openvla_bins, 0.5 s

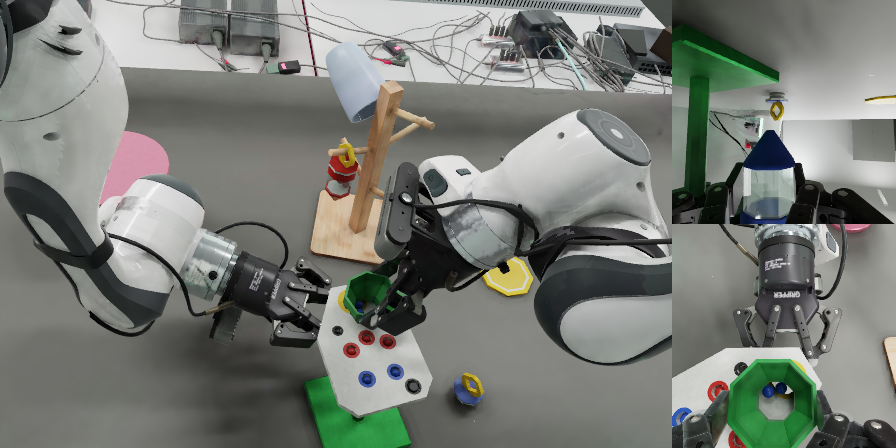R 48 95 702, -54 48 69, 20 -72 66, 68. L 11 137 777, 90 40 15, 20 -71 68, 40. Camera 787, 14 -64 -75

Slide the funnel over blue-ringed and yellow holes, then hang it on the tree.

126 126 129 128 128 128 84 128 128 128 128 128 128 3
